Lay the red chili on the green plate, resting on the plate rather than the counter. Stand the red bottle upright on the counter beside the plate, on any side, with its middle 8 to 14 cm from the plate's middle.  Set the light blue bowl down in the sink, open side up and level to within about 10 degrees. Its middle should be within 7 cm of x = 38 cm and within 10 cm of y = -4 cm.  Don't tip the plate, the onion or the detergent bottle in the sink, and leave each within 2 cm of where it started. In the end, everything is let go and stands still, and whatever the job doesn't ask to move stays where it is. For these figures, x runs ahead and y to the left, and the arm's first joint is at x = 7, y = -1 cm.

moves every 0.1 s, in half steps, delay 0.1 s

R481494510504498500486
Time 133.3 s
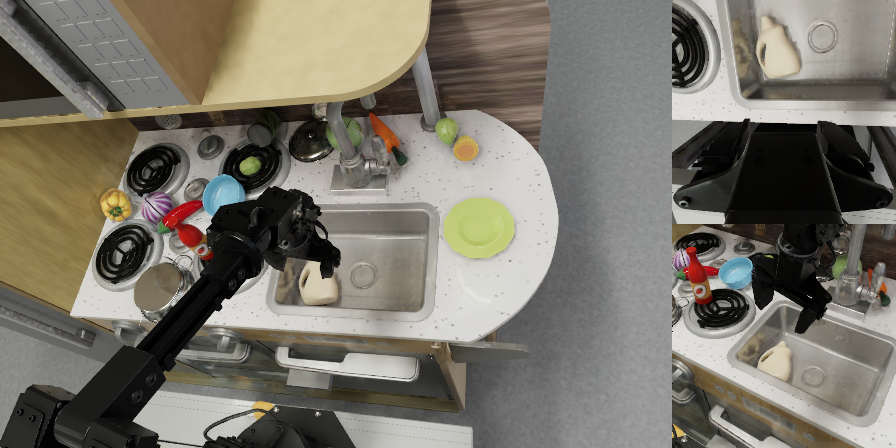C558 R447646317481598508404480521050

R460492521507494498486
R423490532519478497491
R394488540531462493500
R374480547541450488500
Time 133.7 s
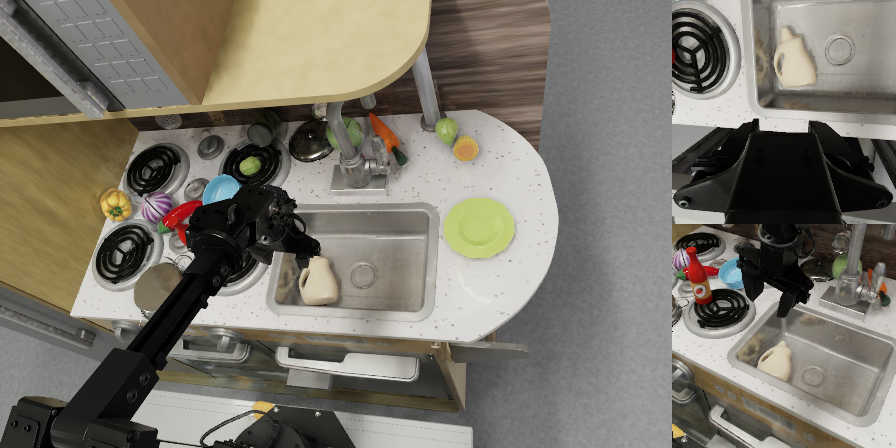C558 R438645322483597515403481512037

R366478550544446487500
R364484549544446487500
R366496546539448488500
R386502539530458490500
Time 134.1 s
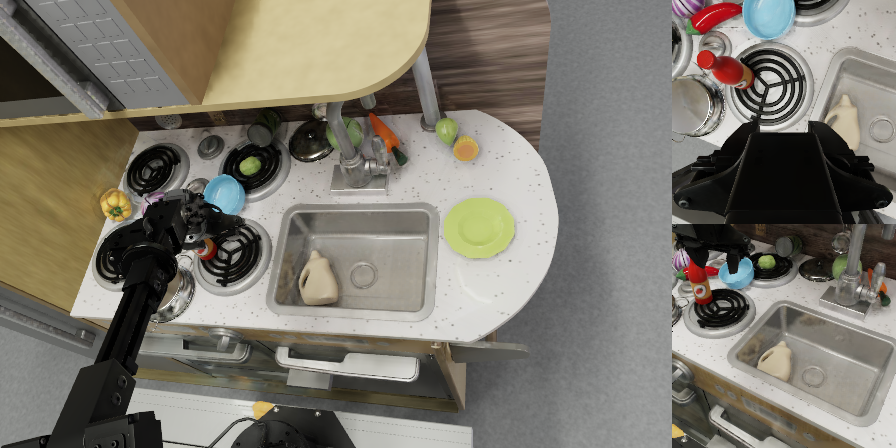C558 R414641332481590539403490476036

R402508534521468491500
R436516526511482494500
R458522520503490497500
R479518509501494498500
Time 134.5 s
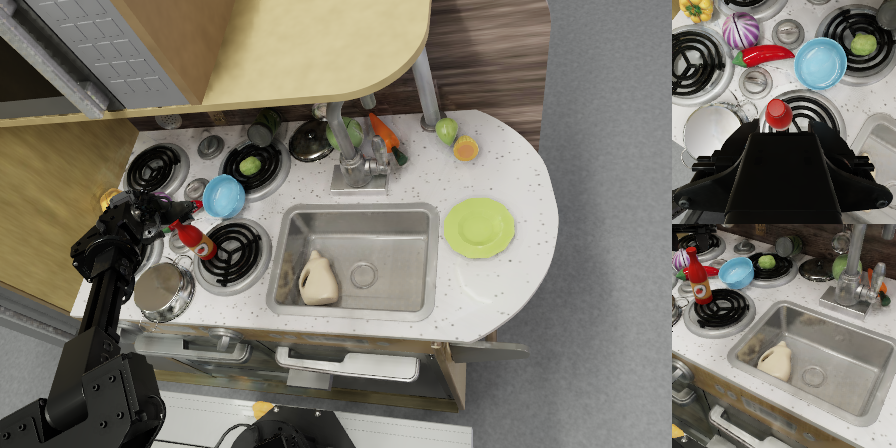C558 R399641338477585547409498459036

R490510504
R493504502
R493506502
R493506502
R493506502
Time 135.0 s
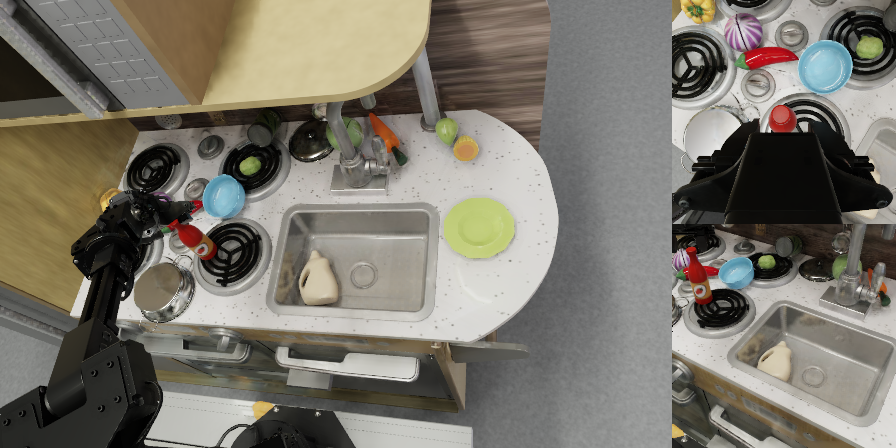C558 R397642339477585547409498459036

R497504501
hold
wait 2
R499516504506500502500
R497532507513498505500
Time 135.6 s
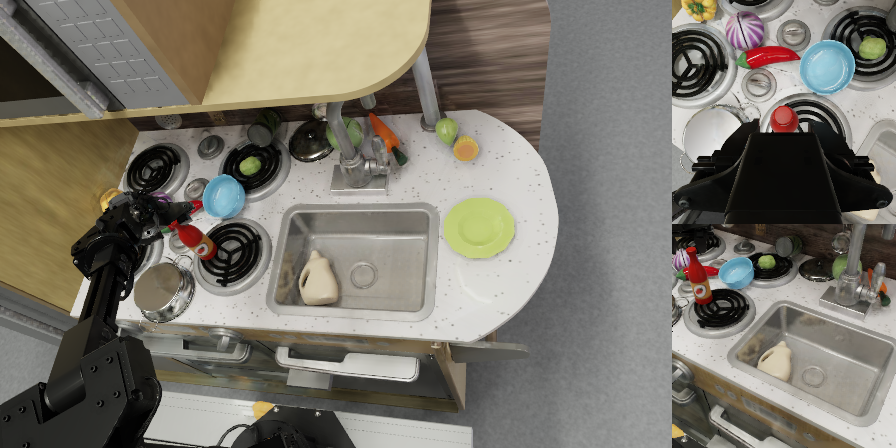C558 R397643340476584549409499458036

R496540509511498504500
R495544507505502504500
R491526512
R493514512501500503500
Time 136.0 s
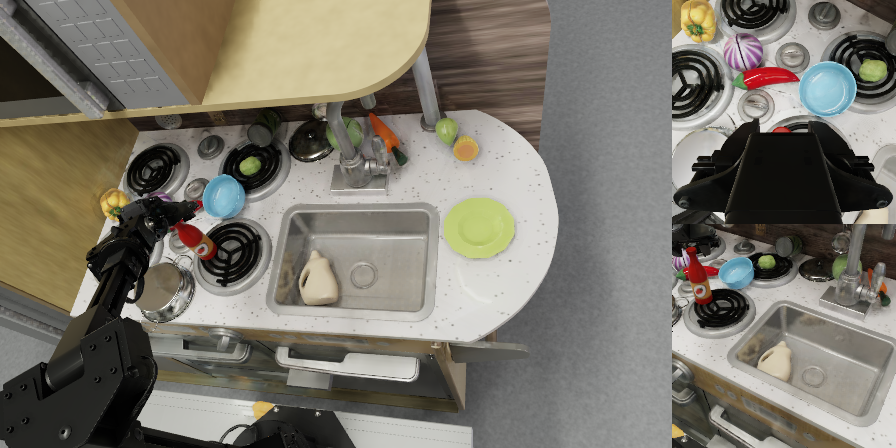C558 R395648343473578557410500457036

R497506507
hold
hold
hold
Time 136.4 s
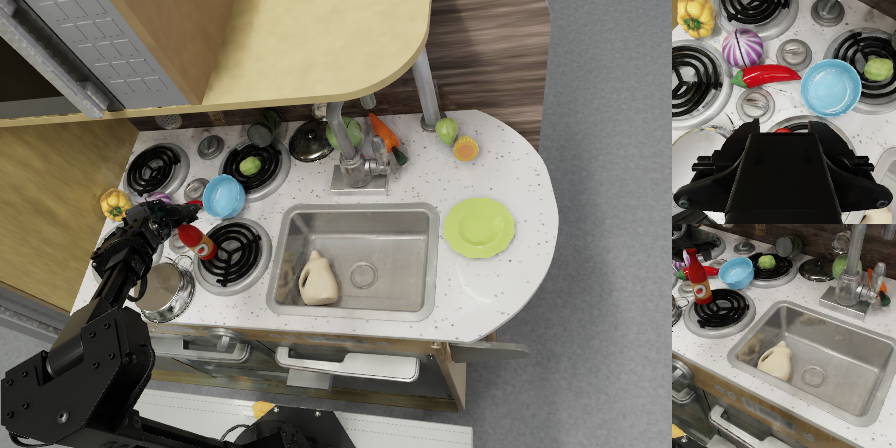C558 R395650344473578557410501456036

R503502499497502501464
R500500500500502500464
R500502500500502500477
R501502498498500499484
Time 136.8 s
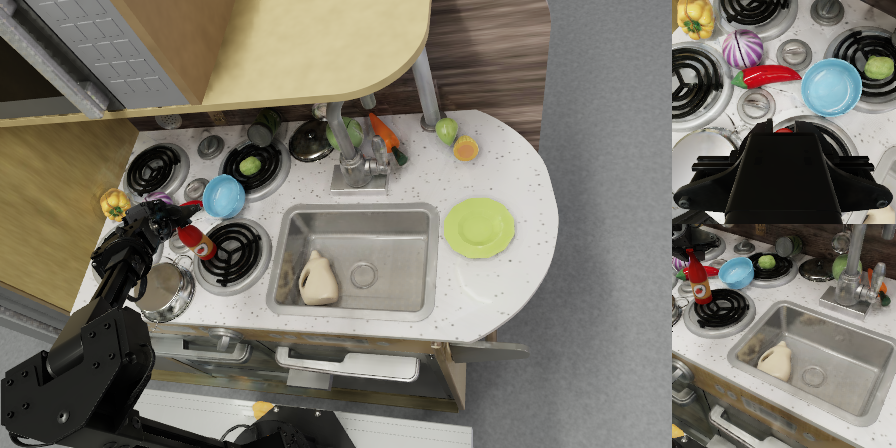C558 R394650344473578556409499458016

R500500500500500500485
R500500500500500500485
R504480501501500498490
R508464501
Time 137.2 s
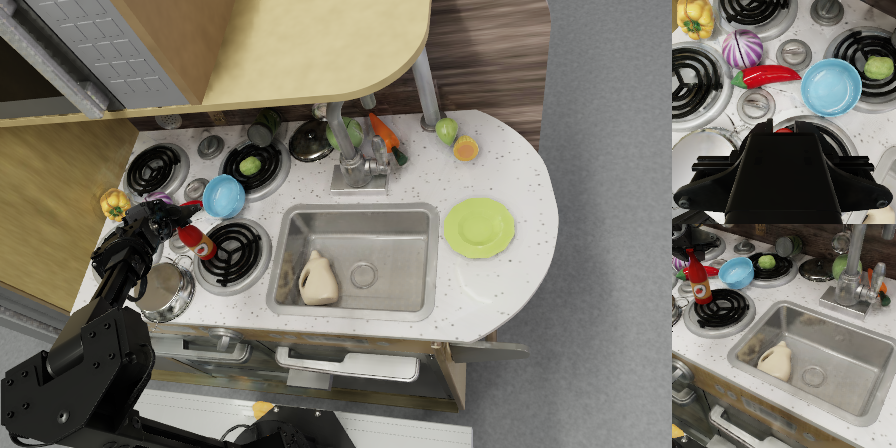C558 R394650344473578556410500457016

R523466496
R536474491498502499490
R539480494
R533484498501506503490
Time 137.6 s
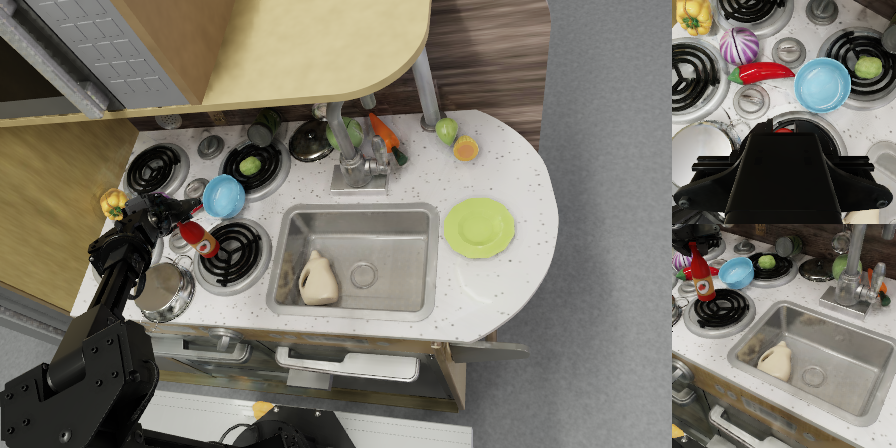C558 R398646344474579555410501456016

R520492499
R509494499
R503496499
R503496499
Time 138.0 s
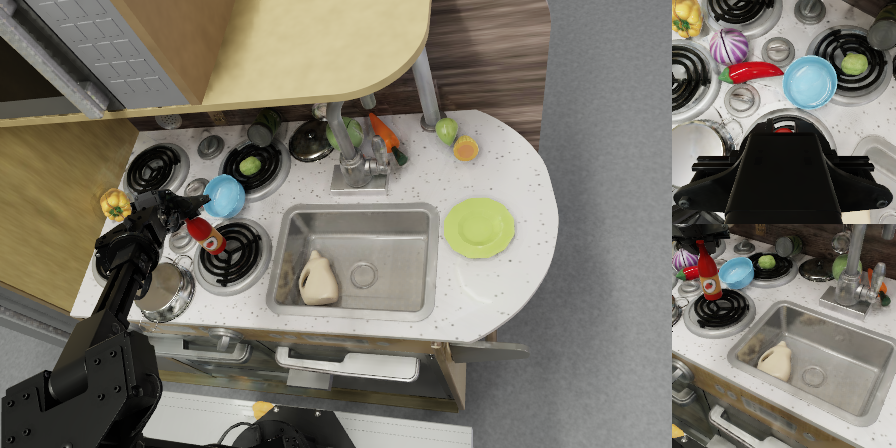C558 R401645344475579555409501458016

R503496499
R503496499
R501496496
hold
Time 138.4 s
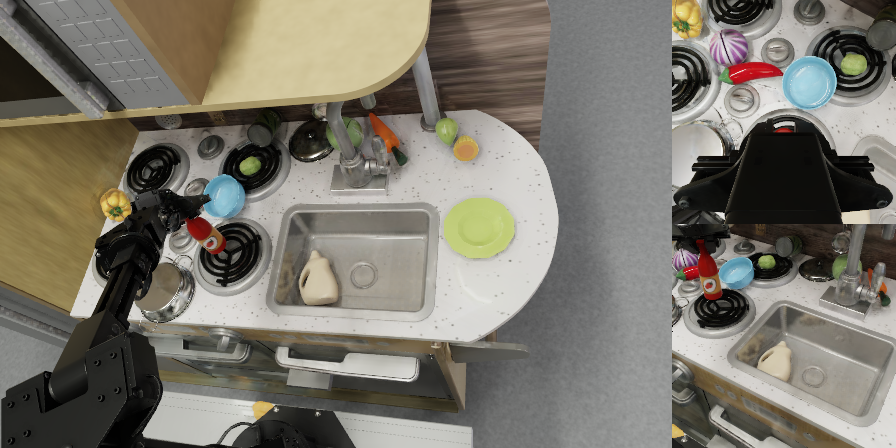C558 R401644344475579556409500458016

hold
hold
hold
R515500500
R532500500
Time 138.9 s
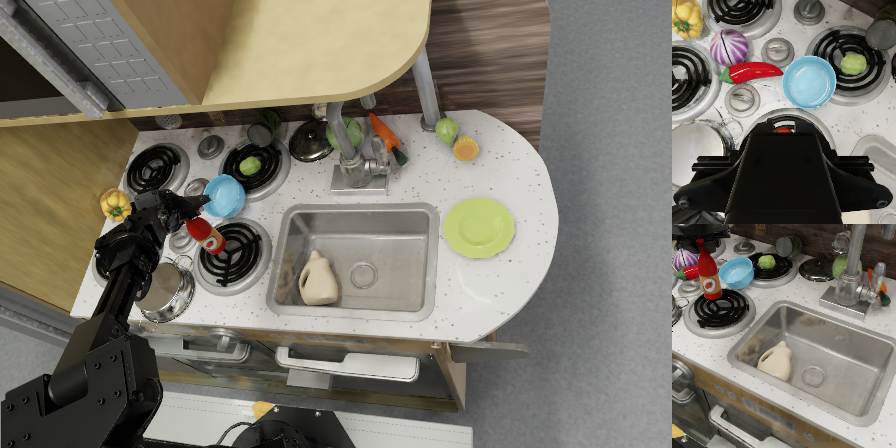C558 R402644343474579556409500458016

R571502500500512500490
R597502500502520501490
R620502502502528501490
R629502506502534501490
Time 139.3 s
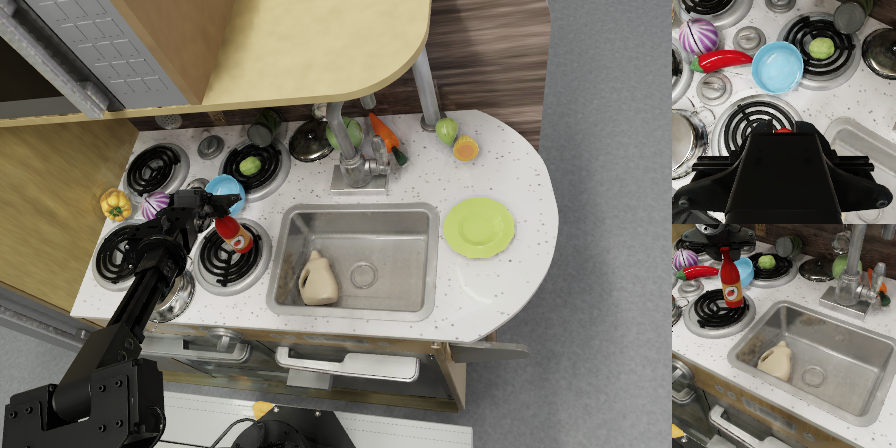C558 R416645343478579557407500464016

R637504511500536500490
R638508516500538500490
R637508522500538500490
R635508523500536500490
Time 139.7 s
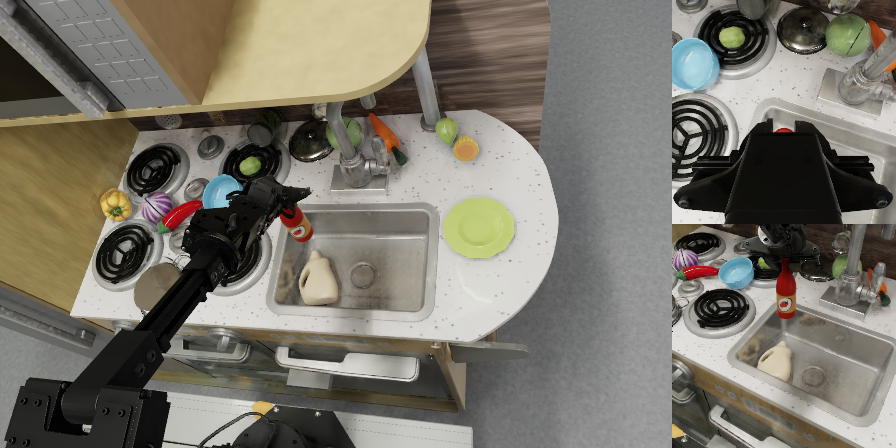C558 R441645344492578562401500486016

R636510532500536500490
R632512537500536500490
R629514545500534500490
R623516549498534499490
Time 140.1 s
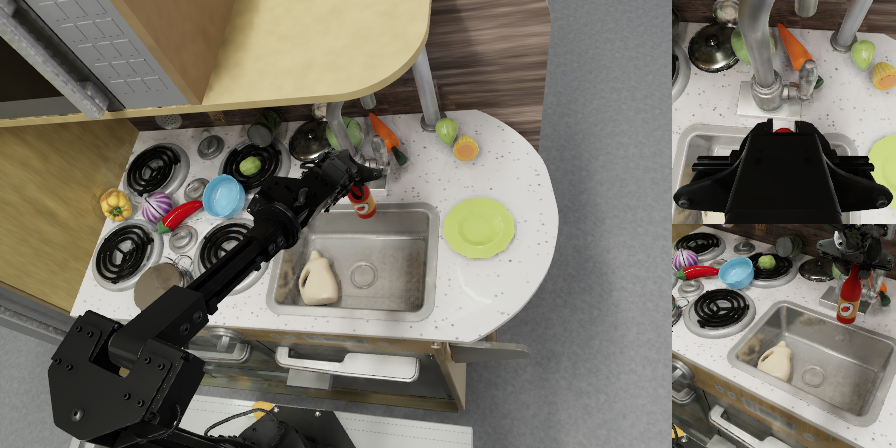C558 R467645351507577564401500511016

R610522543498526499490
R594528539498518499490
R565536526498510499490
R540538518500504500490
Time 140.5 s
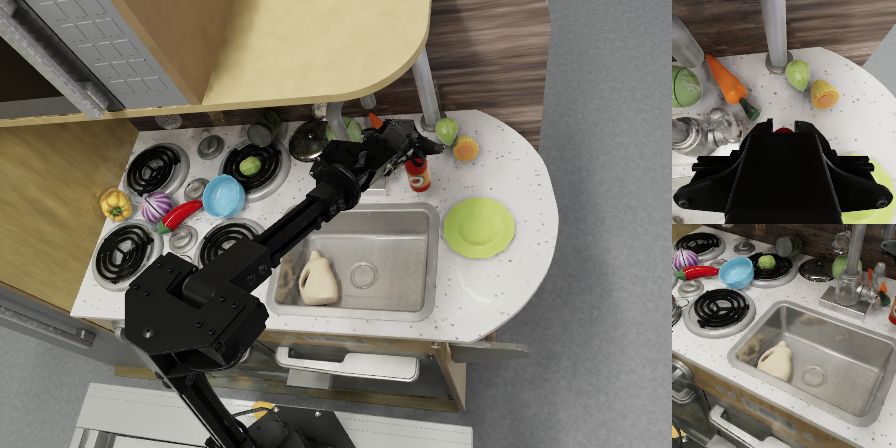C558 R486648359517577562404500527016

R517538507
R506534500500502500490
R501522498
R502510501
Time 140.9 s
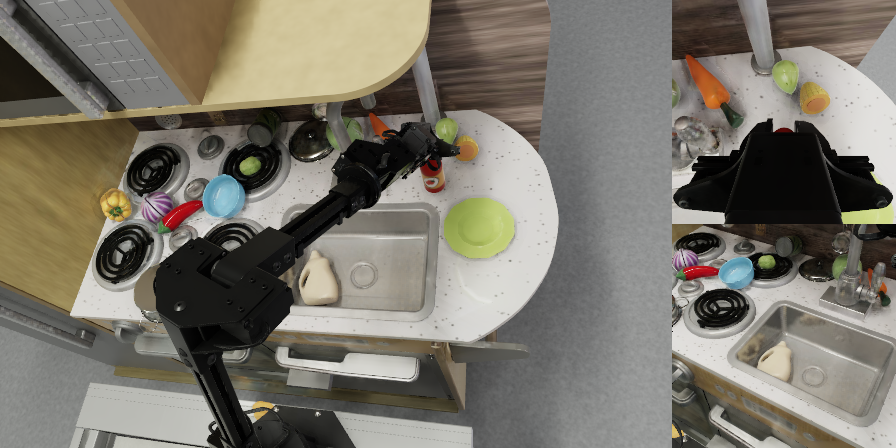C558 R490653361518576562404500527016

R502506501
R502506501
R503506503
R504506501
R502504501
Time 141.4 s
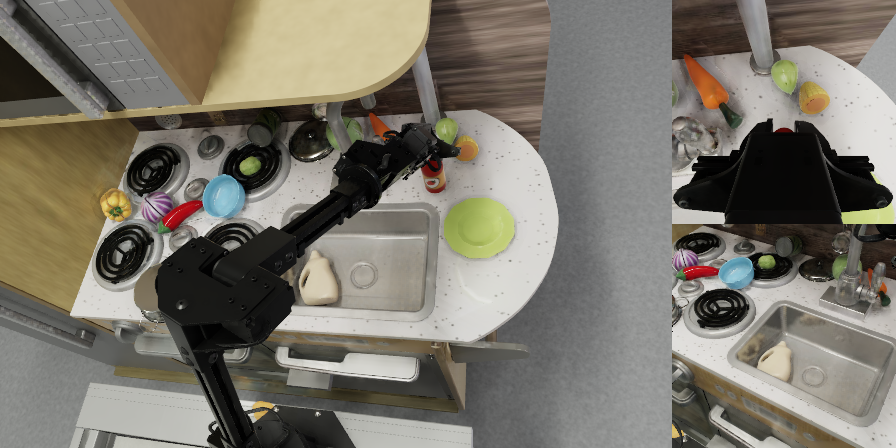C558 R490654361518577562404501527016

hold
hold
R499500502500502500519
R500500500500502500519
R500500500500500500515
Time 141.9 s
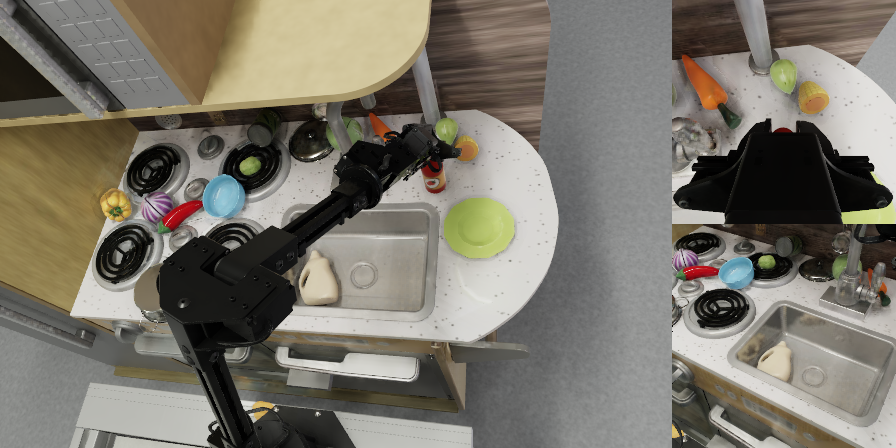C558 R490654361518576562404500528025

hold
hold
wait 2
R497474492
R494450483501498498500
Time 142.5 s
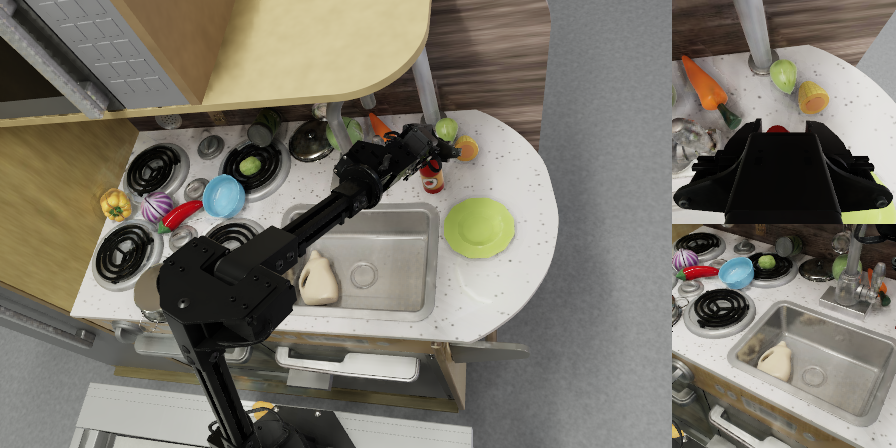C558 R490654361518577562404500529033

R468450479
R449456478
R408480472495500502500
R376498470490500509500
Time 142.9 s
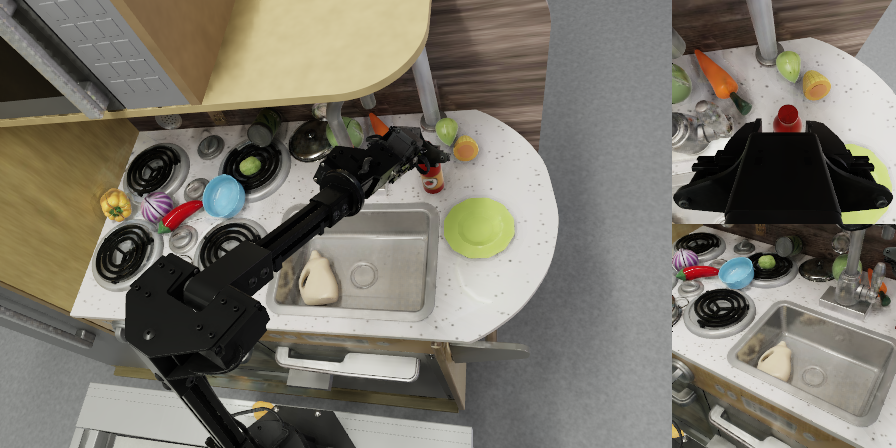C558 R484649356519578559405499531033

R357508471487500512500
R356514473485502511500
R353522487483500510500
R350526499482500512500
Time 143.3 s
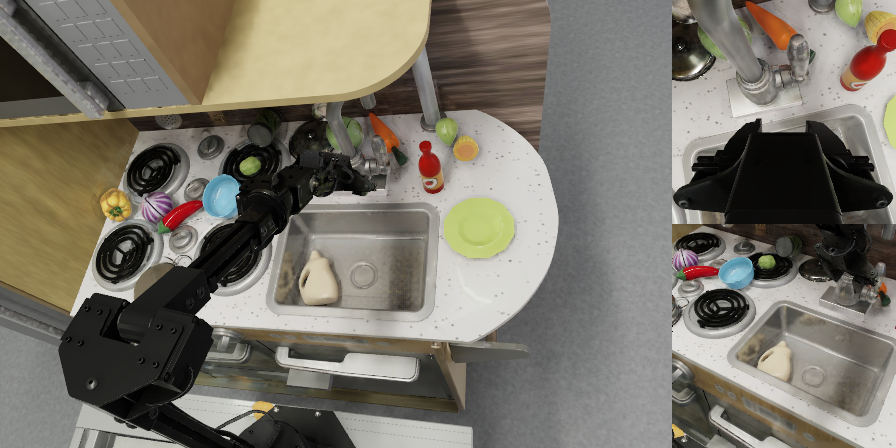C558 R458652350515585550407494537033

R350526514482500512500
R352526521482500512500
R357530529482502512500
R360534533481502514500
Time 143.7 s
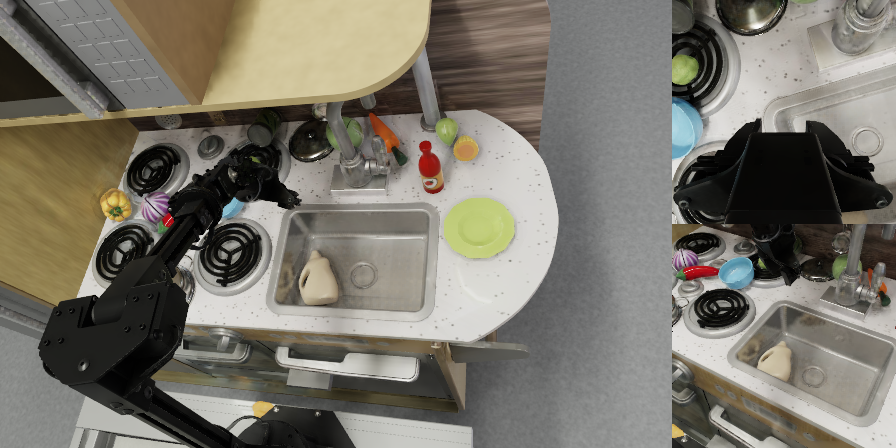C558 R430656352507592539410489543033

R384536532486500509500
R407538528491500507500
R444536521
R473534515498498499500
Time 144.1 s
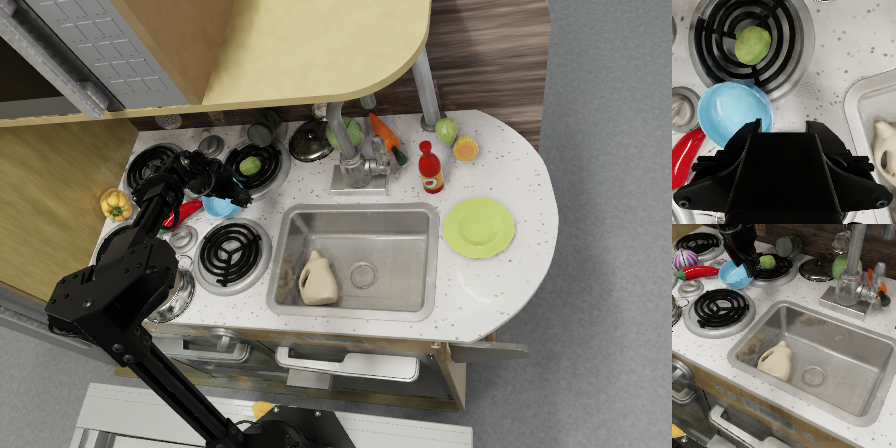C558 R410663359503595532411488544033

R490518509
R496504505
R497498503
hold
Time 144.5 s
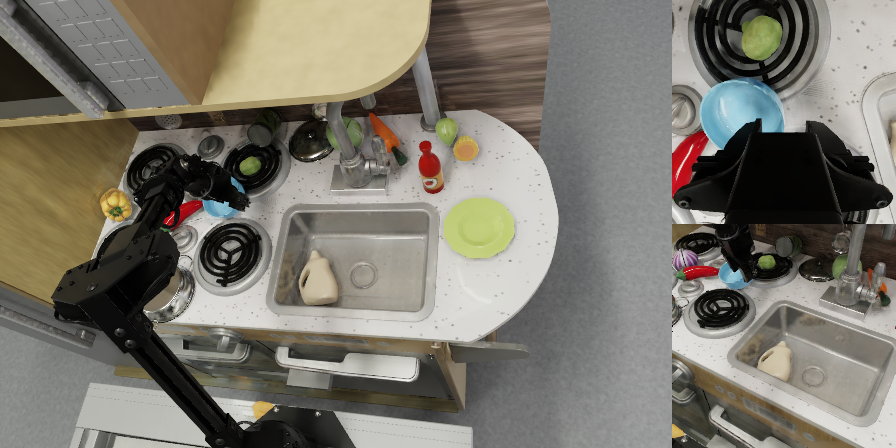C558 R408666360503595531411488545033

hold
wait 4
R505512504499502502495
R510524508496502505495
R510532508494502504500
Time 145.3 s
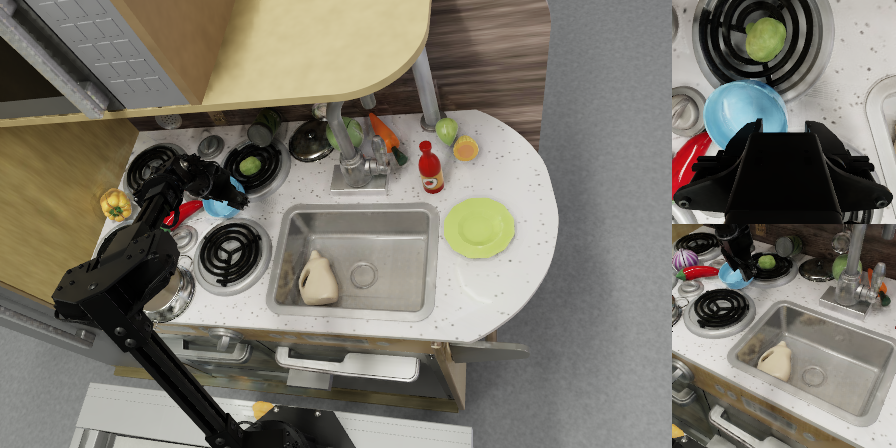C558 R408667361502595531411487544030

R505532509
R503526508
R502520505
R504510501
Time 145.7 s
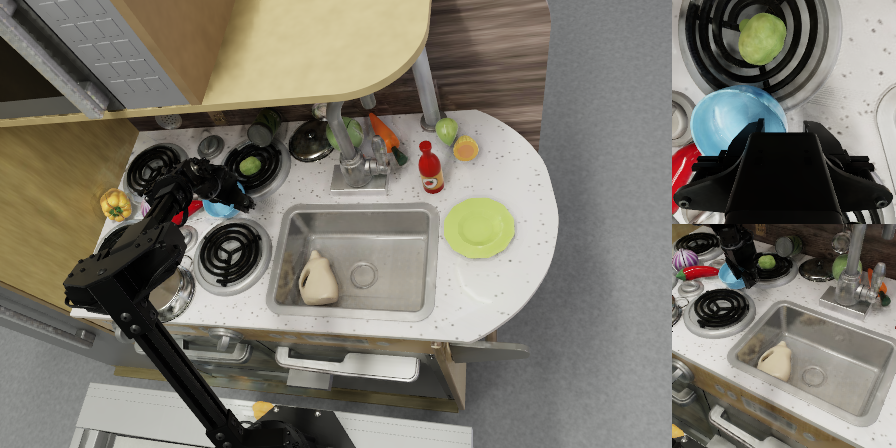C558 R408672362501596530411487544029

R504504501
hold
hold
hold
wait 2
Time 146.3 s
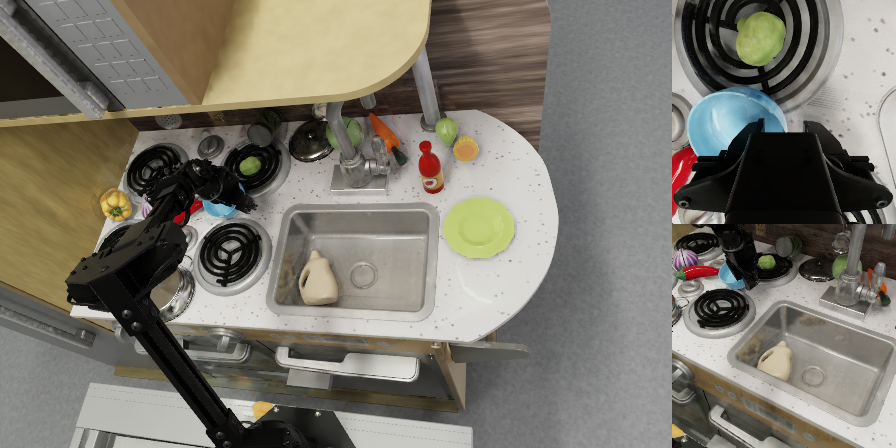C558 R408673362501596529411488544029

hold
hold
hold
R500500500500500500471
R500500500500500500471
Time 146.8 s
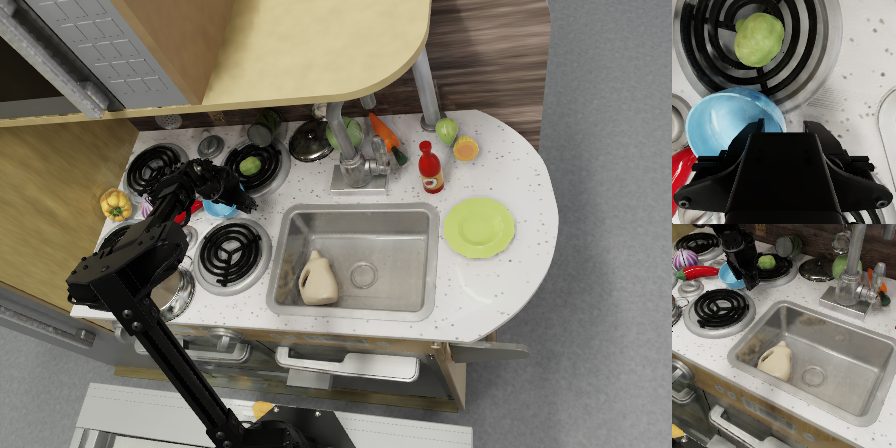C558 R408673362501596529411487545022

R500500500500500500484
R500500500500500500495
R500500500500500500495
R500500500500500500495
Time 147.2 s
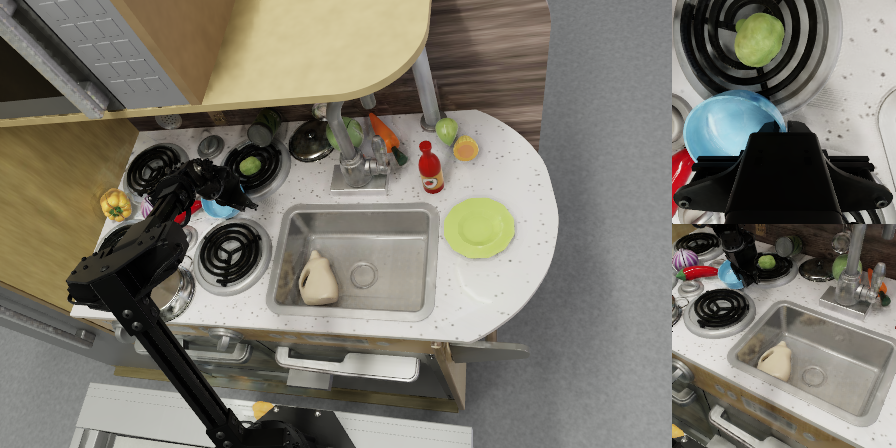C558 R408673362501596529411487545005

R498476499
R497452501502500501495
R512452492
R525460480500500500495
R531470482
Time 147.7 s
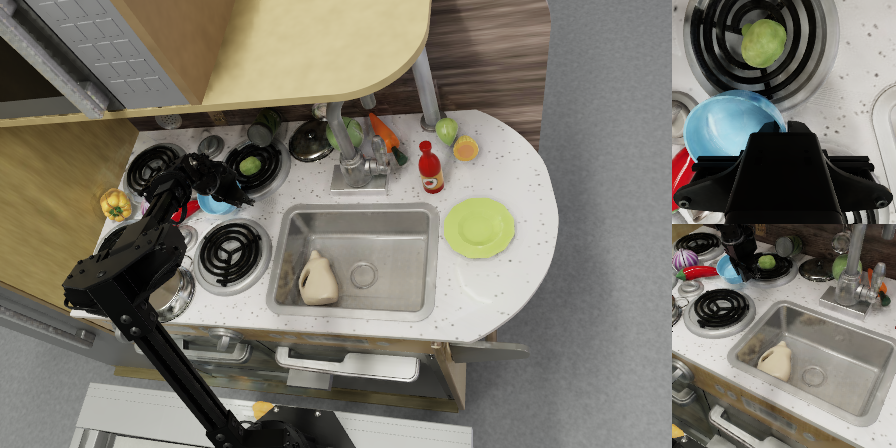C558 R409668362500596530411487544005

R528484483
R516492491
R505494493
R501494496
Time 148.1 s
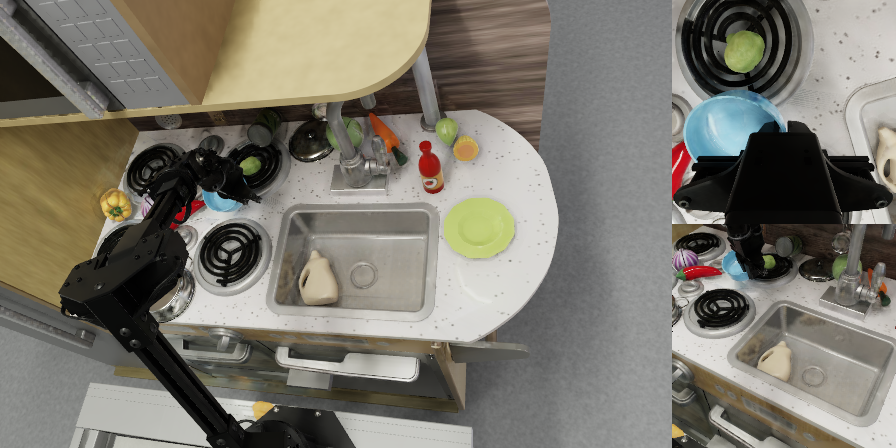C558 R413666361501596529412487545005

R501496496
R500496496
R500496496
R501498496
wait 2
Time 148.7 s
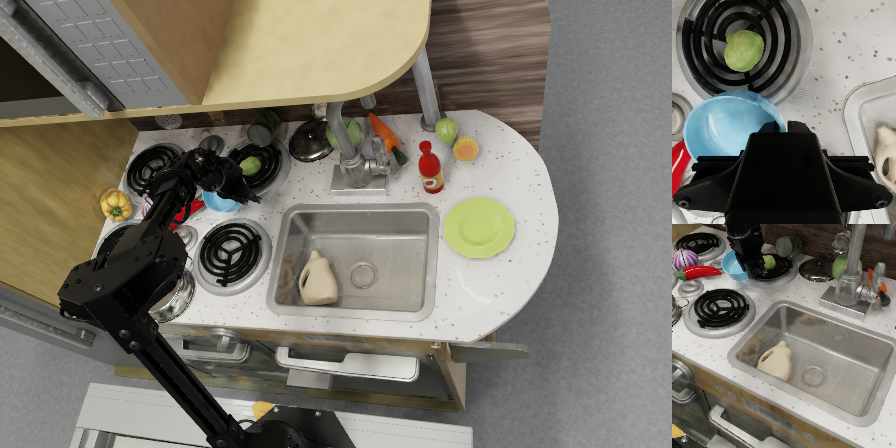C558 R413665360501596529412487545005

hold
R516500491
R533498483
R565496466494506504496
R591494454489510506496
R614498446487516506496
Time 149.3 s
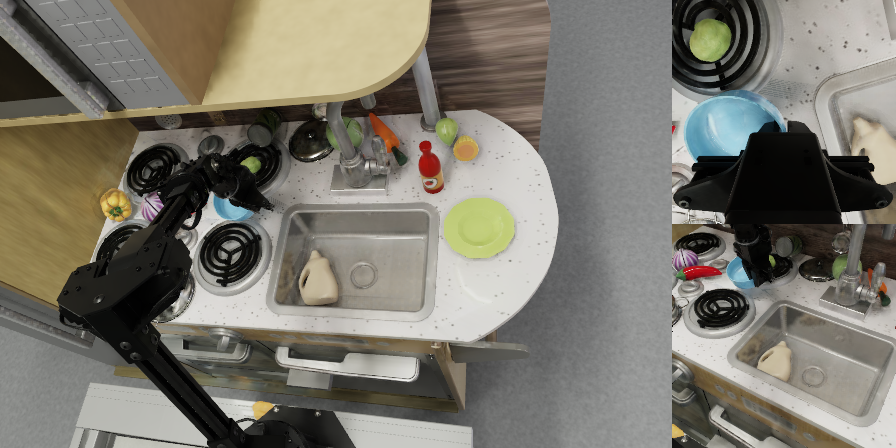C558 R421665354499597525412488545005

R621504440484518507496
R621526434479518509496
R619542433479518509496
R613560437479518509496
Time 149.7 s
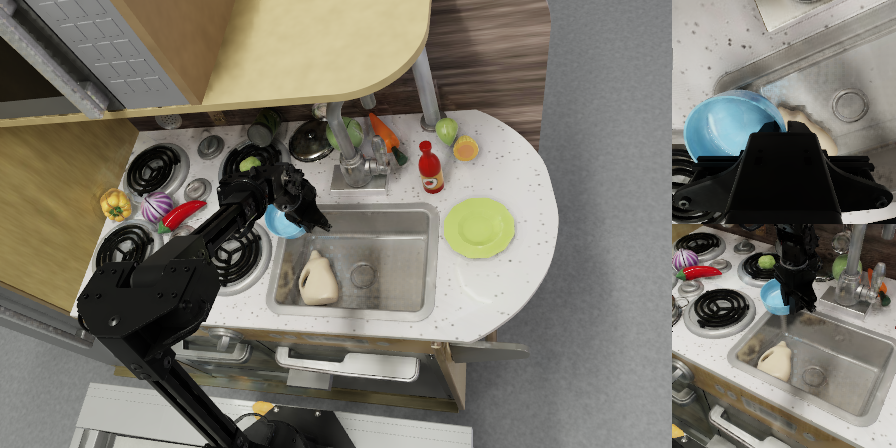C558 R444667342496599514416489554005

R607572441480518507496
R587584455483516506496
R568588469487514506496
R538574485494510504496
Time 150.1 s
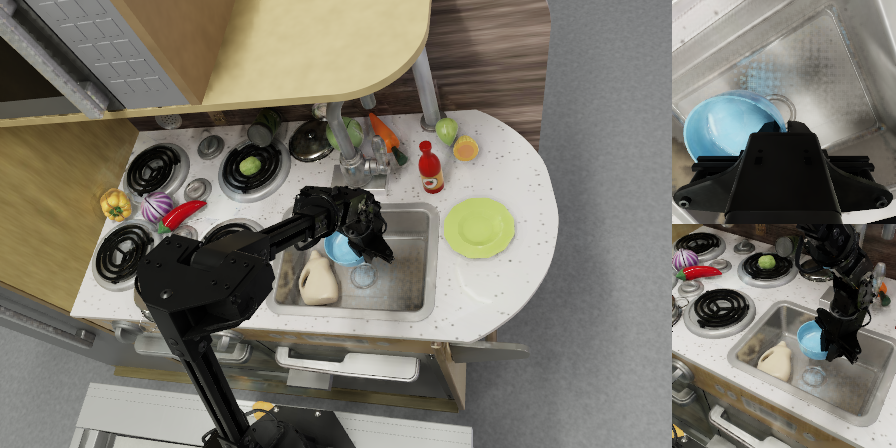C558 R462680332492600504422492562005

R518566492495506502496
R508544501
R504534501
R503518503
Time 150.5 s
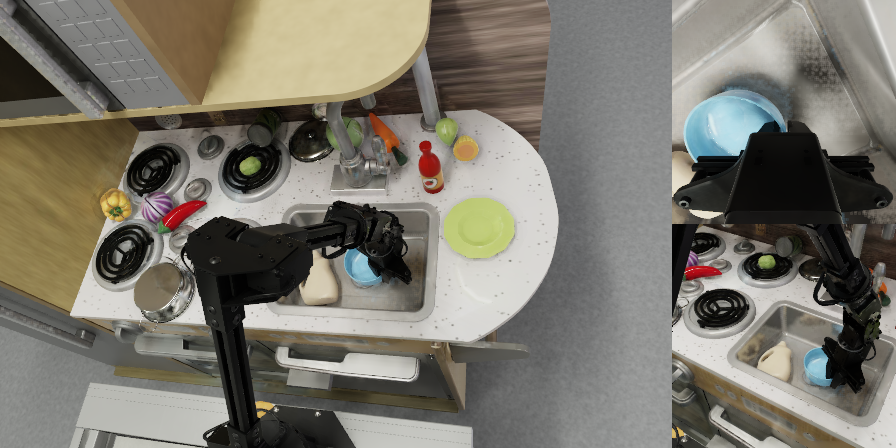C558 R465690329490600500425493565005

R503510503
R503506503
R502504505
R503504503
R502504505
R501504503
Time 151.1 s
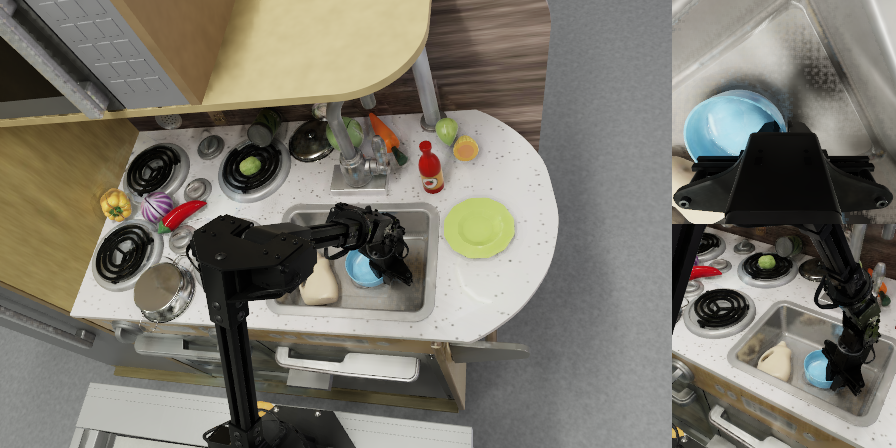C558 R466692330491600500425493565005

hold
hold
hold
R500500500502500501533
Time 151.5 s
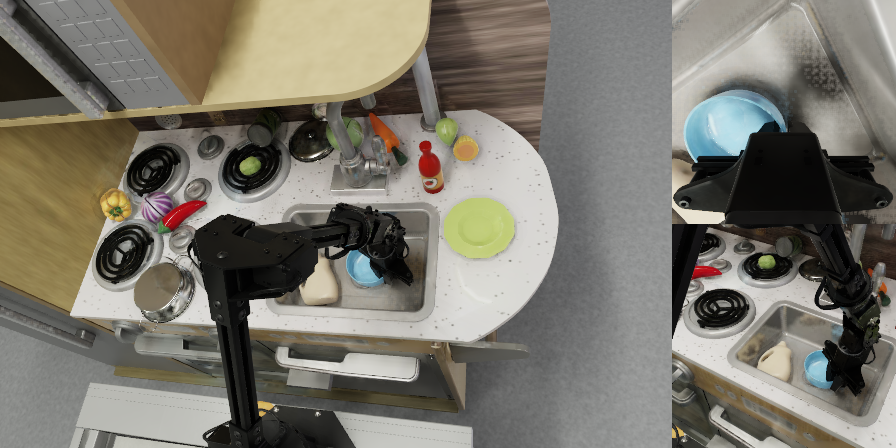C558 R466692330491600500425493565005

R500500500502500501533
R500500500500500500525
R501500498500500500507
hold
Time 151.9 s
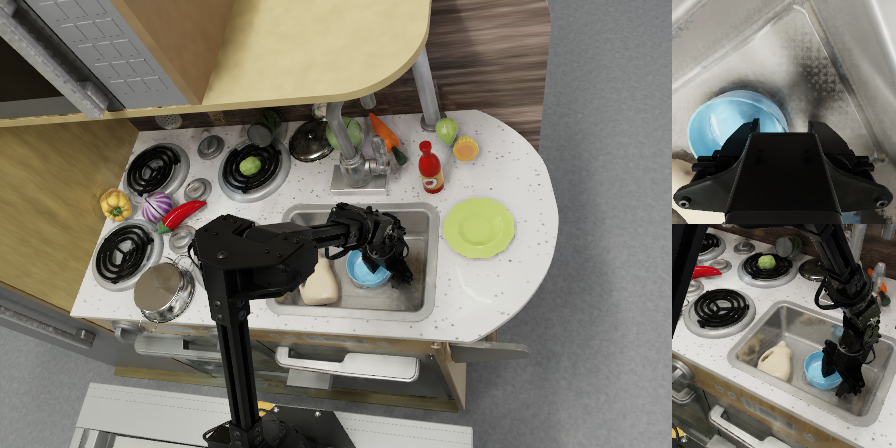C558 R466692330491600501425492565037

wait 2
R500478496498500499500
R501456492
R478436491
R460422493501498498500
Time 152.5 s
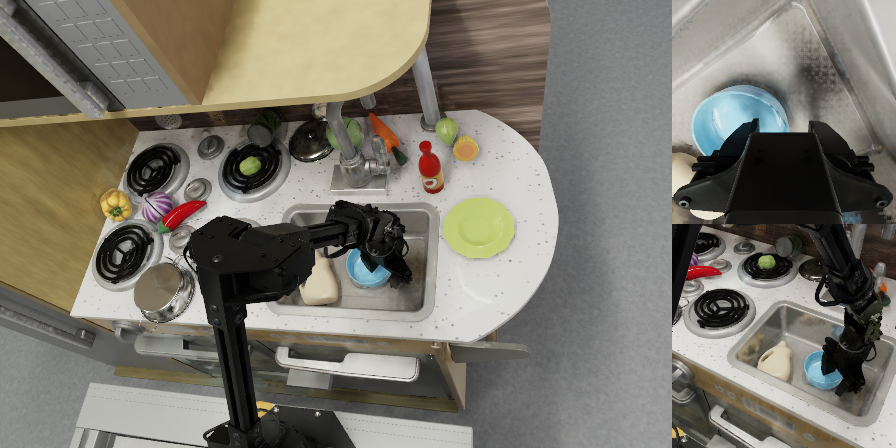C558 R465688330490599500426492567037

R419428481499502502500
R387438477499506504500
R371448473498506506500
R367456473500508506500
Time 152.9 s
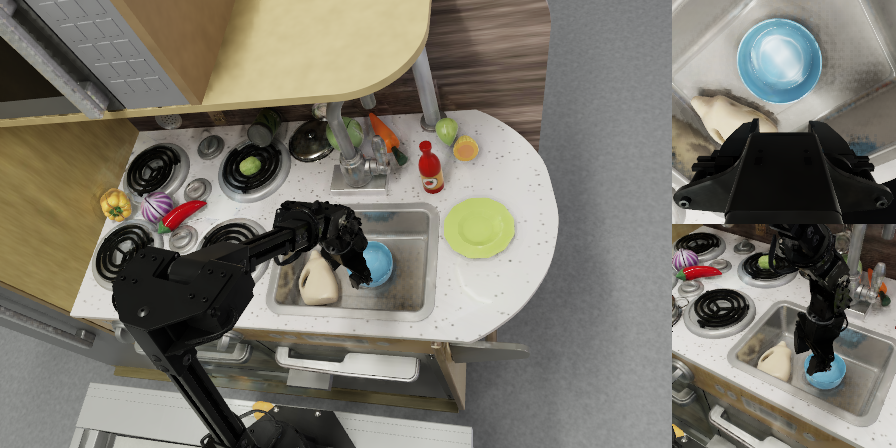C558 R450676326489599500430492571037

R367462477500508504500
R367466482499506504500
R369472510498504506500
R370478535498504506500
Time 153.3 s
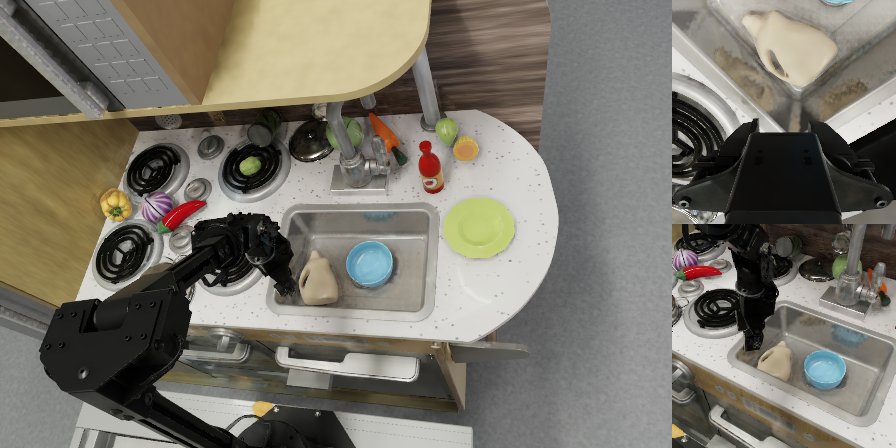C558 R425669323486599499438492578037

R384482566500506504500
R394488578497504503500
R407494588497506503500
R412496596497508503500
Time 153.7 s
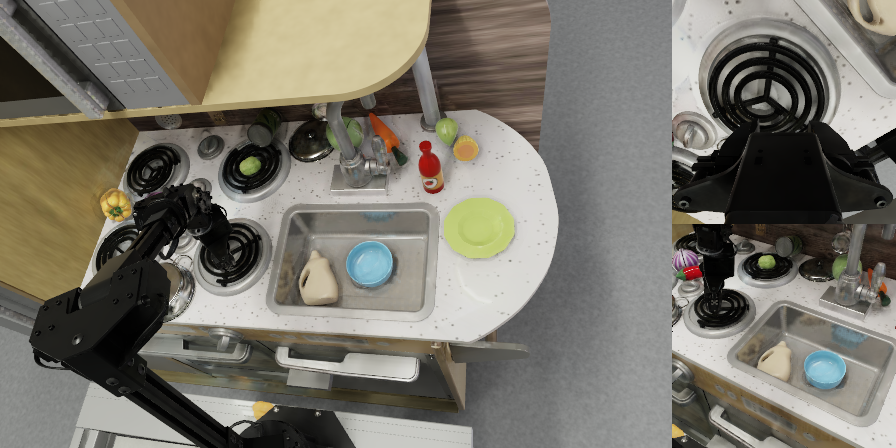C558 R403664337482598502444488582037

R421502596497508503500
R426506593497508503500
R437514576497506501500
R448522561
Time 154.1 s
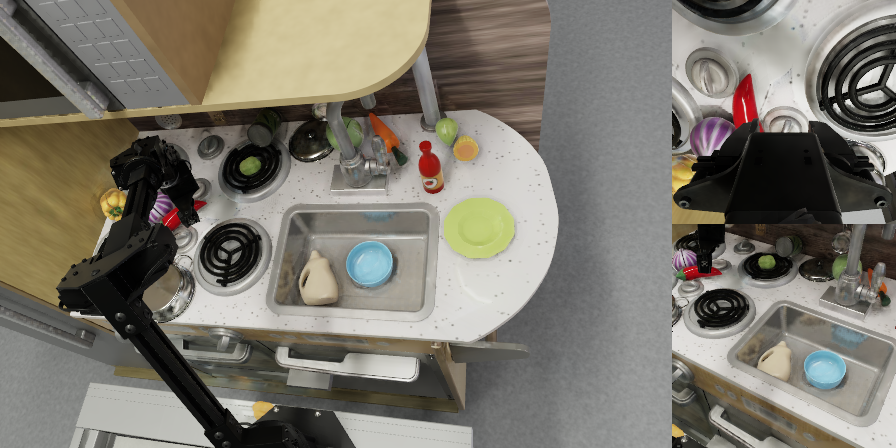C558 R388663357478598502451487586037

R467528534
R479530515
R491520501
R496506499
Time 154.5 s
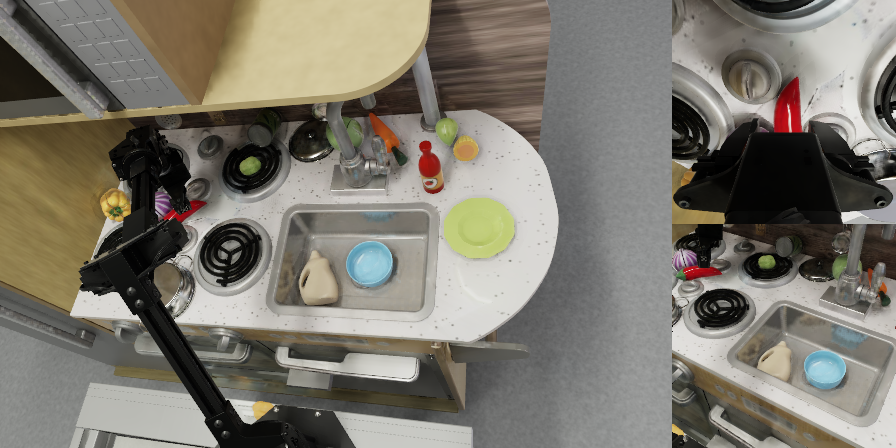C558 R382667364478597502451487587037

hold
hold
R500502496
R500502496
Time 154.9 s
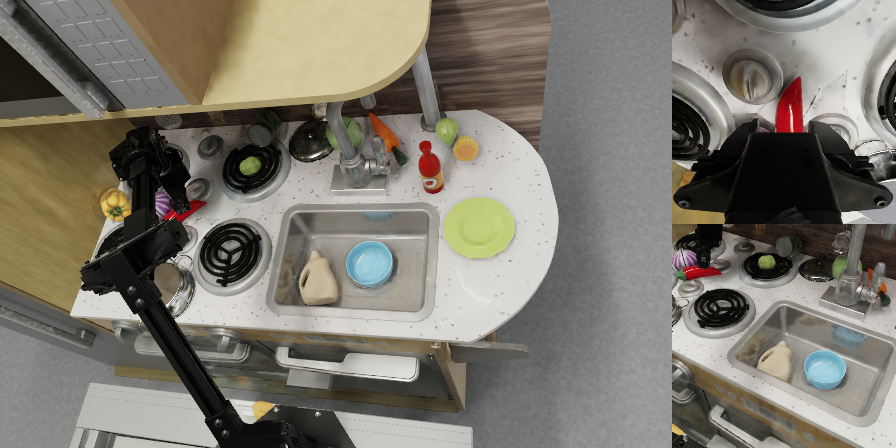C558 R382667364478598502451487586037

hold
hold
hold
hold
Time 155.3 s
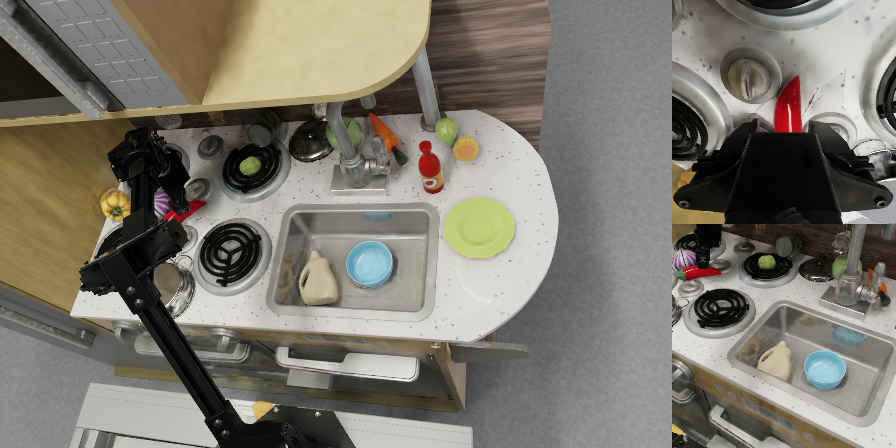C558 R381667364479598501451488586037

R499518497498502499500
R498534495
R495544496
R492540499500502500500
R492528503500502500500
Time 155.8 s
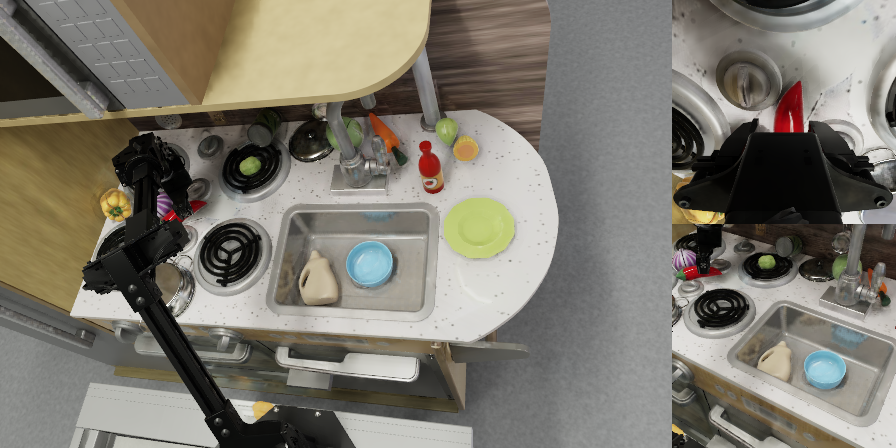C558 R381672364479598502452488587037

R491516507504500501500
R495508507
R499500504
hold
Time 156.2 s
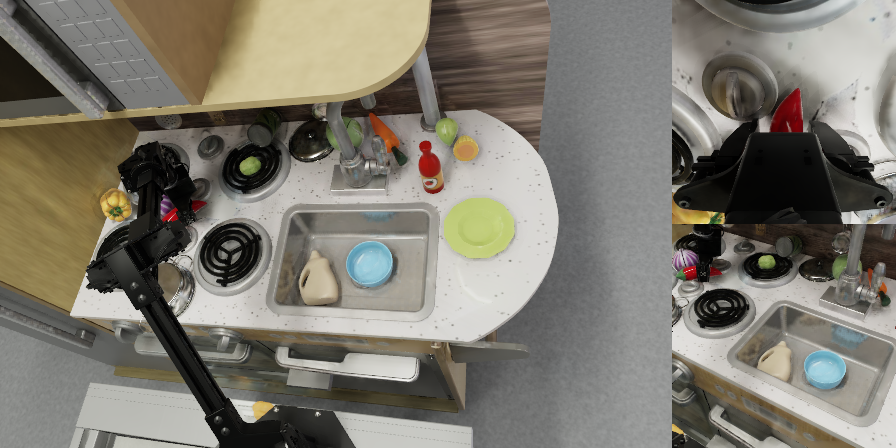C558 R380676364479598501452489587037

hold
hold
hold
hold
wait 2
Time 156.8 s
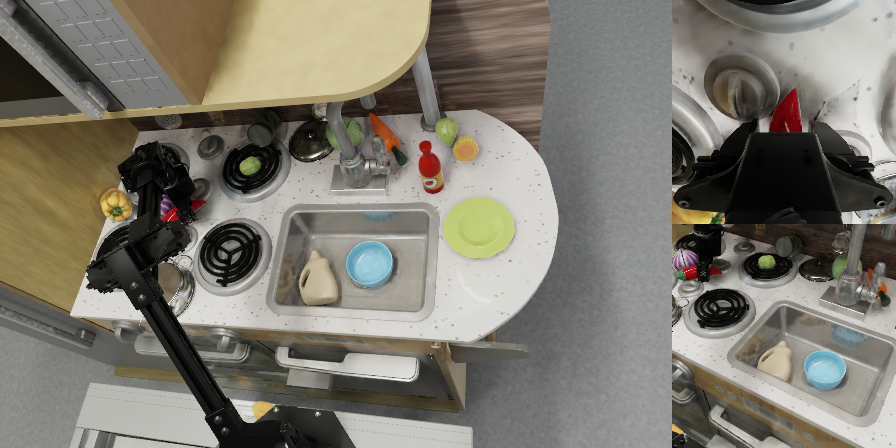C558 R380676364479598502452488587037

hold
R500500500500500500463
R500500500500500500463
R500500500500500500472
